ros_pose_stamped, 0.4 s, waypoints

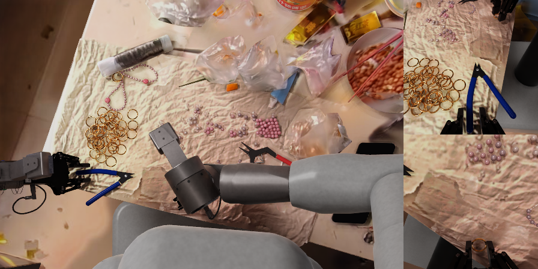R 196 16 38, -1 1 -100, 46 -89 -1, 22. L 251 257 18, 7 -82 -57, -100 -9 0, 24. Camera 102 3 1277, 18 0 -98, -2 -100 0
right_pose: {position: {x: 0.1957, y: 0.0155, z: 0.0376}, orientation: {x: -0.971, y: -0.238, z: 0.002, w: 0.004}}
right_gripper: {position: 0.0222}
left_pose: {position: {x: 0.2513, y: 0.2568, z: 0.0176}, orientation: {x: 0.655, y: -0.599, z: 0.340, w: 0.311}}
left_gripper: {position: 0.0243}

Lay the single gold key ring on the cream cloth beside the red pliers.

right_pose: {position: {x: 0.2073, y: -0.0523, z: 0.0379}, orientation: {x: -0.953, y: -0.303, z: 0.002, w: 0.001}}
right_gripper: {position: 0.0151}
left_pose: {position: {x: 0.2512, y: 0.2566, z: 0.0176}, orientation: {x: 0.655, y: -0.599, z: 0.340, w: 0.311}}
left_gripper: {position: 0.0245}
